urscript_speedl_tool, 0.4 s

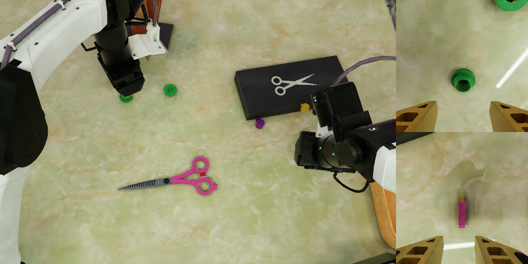R 257 650 258, 4 94 33, 99 -1 -11, 26. L -135 641 419, 2 100 1, 51 0 -86, 45. Camera 707, 3 91 42, 100 -4 0

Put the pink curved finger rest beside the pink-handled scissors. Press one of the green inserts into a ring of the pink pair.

speedl(in_tool([0.000, 0.001, 0.000, 0.00, 0.00, 0.00]), a=5) # right
rq_move(184) # right
speedl(in_tool([0.000, 0.000, 0.001, -0.01, 0.00, 0.00]), a=5) # left
rq_move(133) # left
